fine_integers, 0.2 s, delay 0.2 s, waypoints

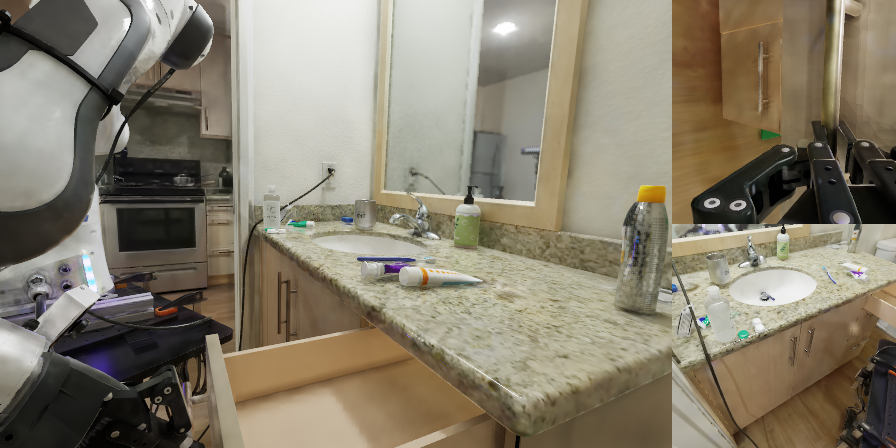R -57 -537 -83, 70 -17 -69, 63 -33 71, 13. Camera -207 -820 192, 80 59 -14, 60 -80 3
-5704,-53699,-8293,20567,13486,7073,1299

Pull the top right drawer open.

-7507,-52485,-8222,21192,13654,6850,19
